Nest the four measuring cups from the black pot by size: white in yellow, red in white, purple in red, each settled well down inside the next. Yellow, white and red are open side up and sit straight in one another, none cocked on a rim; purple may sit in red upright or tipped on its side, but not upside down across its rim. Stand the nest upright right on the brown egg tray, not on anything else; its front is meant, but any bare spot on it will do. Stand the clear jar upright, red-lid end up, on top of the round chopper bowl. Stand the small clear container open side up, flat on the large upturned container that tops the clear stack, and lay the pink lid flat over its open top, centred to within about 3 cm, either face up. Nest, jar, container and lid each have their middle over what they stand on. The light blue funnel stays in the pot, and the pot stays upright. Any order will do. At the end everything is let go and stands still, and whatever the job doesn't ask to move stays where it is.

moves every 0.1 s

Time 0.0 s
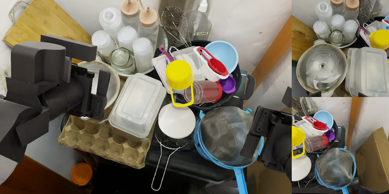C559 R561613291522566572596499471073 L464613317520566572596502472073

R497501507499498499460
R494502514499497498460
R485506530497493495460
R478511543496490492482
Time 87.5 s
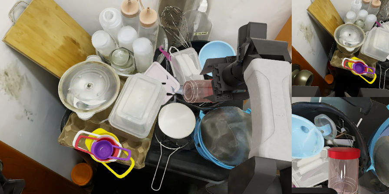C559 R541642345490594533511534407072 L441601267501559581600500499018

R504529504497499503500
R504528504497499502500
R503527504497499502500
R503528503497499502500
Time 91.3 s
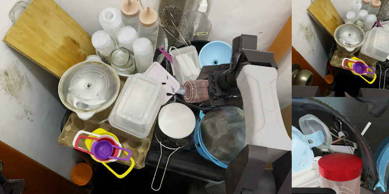C559 R541655349487594531511533406073 L441601267501559581600500499018

R500501498
R500500498
R500500498
R500500498499501499460
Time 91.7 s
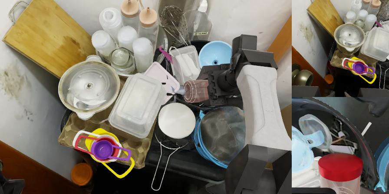C559 R541655349487594532511533406072 L441601267501559581600500499018

R500500498499501499460
R500500498499501499460
R500501497499501499460
R500500497499501499460
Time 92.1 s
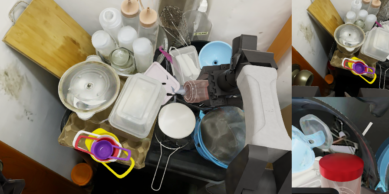C559 R541655349487594532511534406070 L441601267501559581600500499018

R501498498500500499490
R502496498500499500490
R503490498502497499490
R504483498504495499490
R501473498508493498490
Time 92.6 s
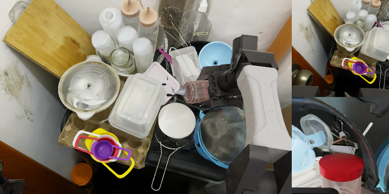C559 R541655348486594532513533407070 L441601267501559581600500499018

R498463500512492497490
R497449501514496497490
R497435506517500498490
R496424512521502497490
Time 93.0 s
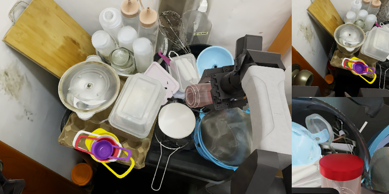C559 R542650343488594531517533407070 L441601267501559581600500499018

R493419516524503496490
R479423525528495490490
R467430534532487483490
R449435542536477476490
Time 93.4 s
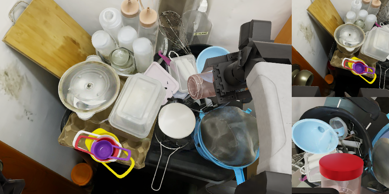C559 R539635343498590543525542413070 L441601267501559581600500499018

R437436545538472472490
R436430543540471470490
R440421542542473470490
R444413537544477470490
